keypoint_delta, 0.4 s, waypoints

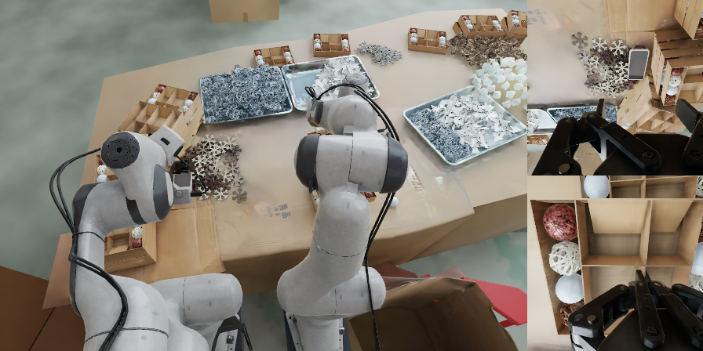R 280 985 759, 2 100 1, -98 2 -21, 2. L -276 738 487, -5 89 45, -100 0 -9, 88. Camera 1125, -1 84 54, 100 2 0

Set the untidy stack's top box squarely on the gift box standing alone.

R513513592489500499499499499
